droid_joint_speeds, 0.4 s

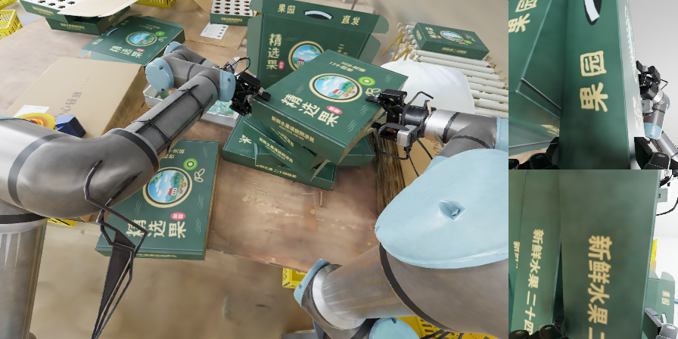R joints 35 -93 123 -140 -28 15, 564 -464 320, 81 38 -44, 34 30 89, 79. L joints 63 -43 55 -87 -164 -160, 631 -157 297, -50 -82 -27, -22 -18 96, 78. Camera 77 3 767, 56 -16 -81, -16 -98 8

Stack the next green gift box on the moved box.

[-0.01, -0.01, 0.05, -0.05, 0.06, 0.02, 0.56, 0.01, -0.05, 0.02, -0.04, 0.04, -0.04, 0.57]
